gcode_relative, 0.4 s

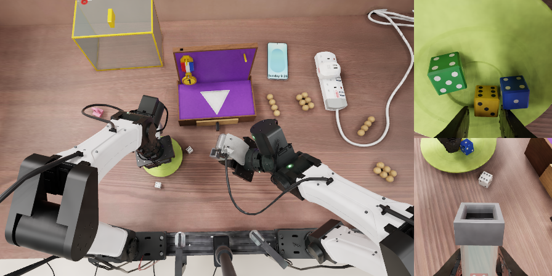R 228 -14 76, 23 66 -72, 94 -34 -1, 22. L 236 164 24, -10 -14 -98, 25 -96 11, 24. Camera 63 33 785, 30 0 -95, -1 -100 -1

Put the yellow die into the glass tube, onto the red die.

T1 G91 G1 X0.0 Y0.0 Z0.0 A0.0 B0.0 C0.0 S11.3
T2 G91 G1 X0.1 Y0.5 Z0.2 A0.0 B0.0 C0.0 S24.2
